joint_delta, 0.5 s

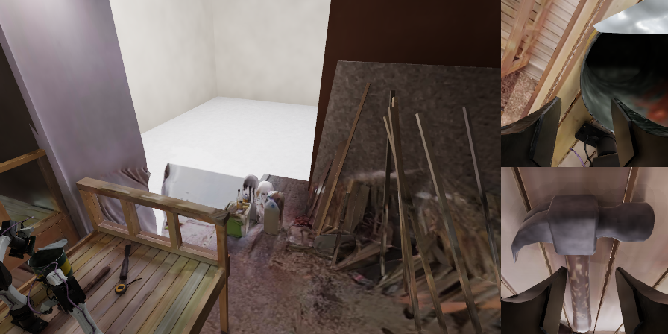R joints 73 138 122 -73 0 -109, 174 172 26, 1 1 -100, -4 100 1, 55. L joints 48 76 85 -70 8 15, 197 473 237, 42 25 -87, 51 -86 0, 55. Camera -380 -1108 1363, 84 30 -45, 34 -94 0

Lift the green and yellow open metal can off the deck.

R485410503409507567499 L491546407595488508499
